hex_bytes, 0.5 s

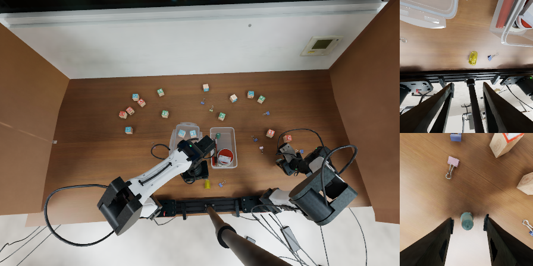R 407 886 195, -23 91 34, 83 0 55, 48. L 1 791 99, 18 94 -28, 98 -14 16, 46. Camera 918, 0 93 36, 100 0 0

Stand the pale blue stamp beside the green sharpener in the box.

7FF7FB8068047F5806DF9800800800800800800852
